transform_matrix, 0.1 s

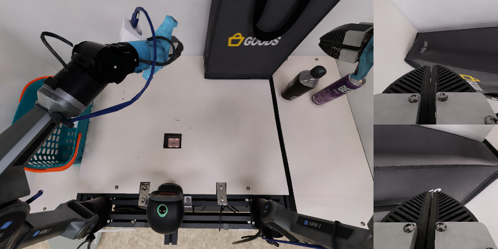R 462 -387 269, 76 38 -53, -38 -41 -83, 0. L 467 6 228, 66 -47 -58, 33 -51 79, 0. Camera 140 -26 583, 28 1 -96, 1 -100 -1
right matrix: 0.533 -0.378 0.757 0.462 -0.828 -0.415 0.376 -0.387 0.172 -0.828 -0.534 0.269; gripper: 0.000
left matrix: 0.674 0.332 0.659 0.467 0.715 -0.515 -0.472 0.006 0.183 0.790 -0.585 0.228; gripper: 0.000

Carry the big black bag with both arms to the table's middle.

right matrix: 0.470 -0.381 0.797 0.480 -0.878 -0.294 0.377 -0.421 0.091 -0.877 -0.472 0.265
left matrix: 0.655 0.350 0.669 0.492 0.750 -0.407 -0.521 -0.025 0.090 0.844 -0.530 0.231
